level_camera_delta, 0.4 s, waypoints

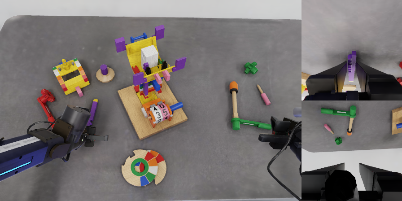R 311 468 225, 0 57 82, -100 -4 3, 28. L -191 684 280, 4 87 50, -100 -1 9, 14. Camera 700, 2 86 51, 100 -2 0

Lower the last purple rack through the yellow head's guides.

R500500500500500500501 L500494499500500499486
